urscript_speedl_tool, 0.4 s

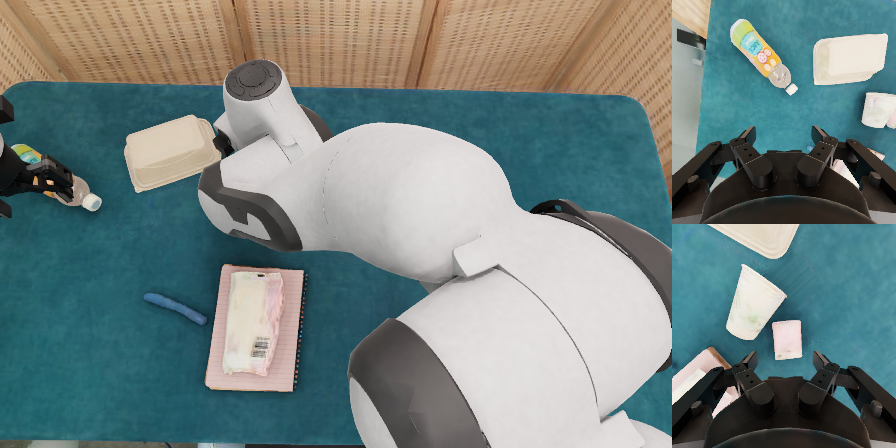R -94 799 377, -1 100 2, 65 -1 76, 85. L -453 688 303, 0 100 -1, 95 0 30, 85. Camera 865, 1 93 37, 100 -1 0

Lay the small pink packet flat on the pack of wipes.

speedl(in_tool([0.013, 0.021, 0.017, 0.01, 0.00, -0.07]), a=5) # right
rq_move(1) # right
speedl(in_tool([0.000, 0.000, 0.000, 0.00, 0.00, 0.00]), a=5) # left
rq_move(0) # left
